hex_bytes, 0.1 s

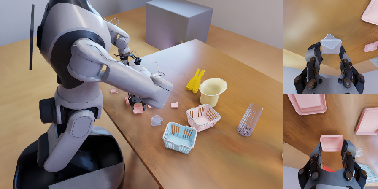R -23 886 903, 0 100 1, 99 0 11, 60. L -127 862 1267, -1 100 1, -18 0 -98, 49. Camera 918, 0 65 76, 100 0 0

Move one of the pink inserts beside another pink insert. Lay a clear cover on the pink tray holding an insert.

8047FE8218008008009AB800800800800800800A78
